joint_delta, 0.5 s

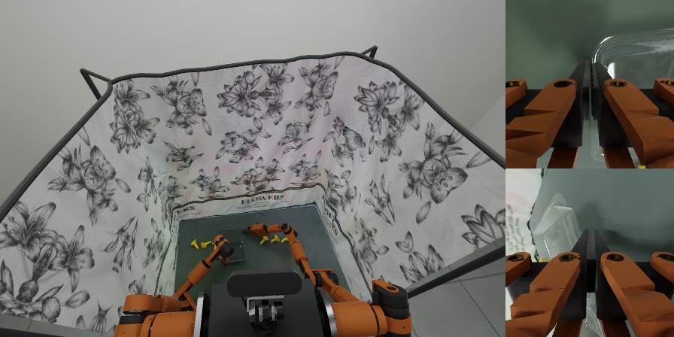R joints 131 -104 -82 -31 39 57 3, 561 74 31, 27 73 -62, -22 -58 -78, 0. L joints -97 -95 139 -105 -2 113 -144, 367 180 44, 1 -1 -100, 100 7 1, 1. Camera -83 17 1347, 67 -1 -74, -5 -100 -2

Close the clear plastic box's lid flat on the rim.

R469503429300484609647500 L502502501500501500502499
